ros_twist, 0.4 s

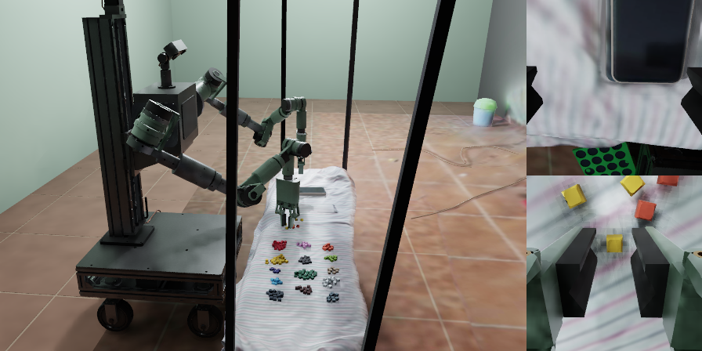R 429 -44 20, 0 0 -100, 90 -44 0, 20. L 467 378 99, 1 0 -100, 9 -100 0, 75. Camera 515 -1774 859, -10 93 -34, 99 11 0

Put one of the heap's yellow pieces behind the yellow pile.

right_twist: {linear: {x: 0.004, y: 0.001, z: -0.013}, angular: {x: 0.00, y: 0.00, z: 0.00}}
right_gripper: {position: 0.022}
left_twist: {linear: {x: 0.000, y: 0.000, z: 0.000}, angular: {x: 0.00, y: 0.00, z: 0.00}}
left_gripper: {position: 0.075}
